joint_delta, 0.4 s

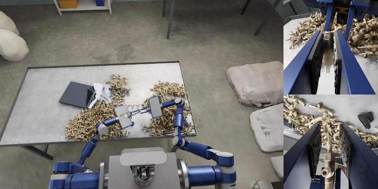R joints -60 110 118 -66 25 97 59, 513 -20 95, 6 83 -55, -94 -14 -32, 19. L joints -95 -91 124 -106 -42 44 56, 492 9 138, 45 -86 -26, -88 -37 -29, 10. Camera -92 12 1286, 54 -3 -84, -6 -100 0

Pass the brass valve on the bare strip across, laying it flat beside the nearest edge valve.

R502503498518498484495495 L500500500500500500500490
